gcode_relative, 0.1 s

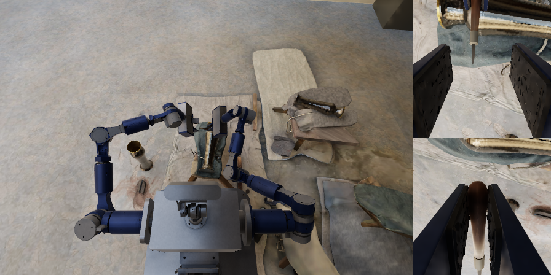R 544 -46 451, 24 42 -88, -96 0 -27, 11. L 517 30 516, 27 -31 -91, -96 -5 -27, 39. Camera -120 -44 1502, 50 1 -87, 0 -100 -1

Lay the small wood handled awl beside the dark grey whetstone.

T1 G91 G1 X0.0 Y0.0 Z0.0 A0.0 B0.0 C0.0 S0.0
T2 G91 G1 X0.9 Y-1.8 Z0.8 A0.4 B0.0 C-0.5 S39.6
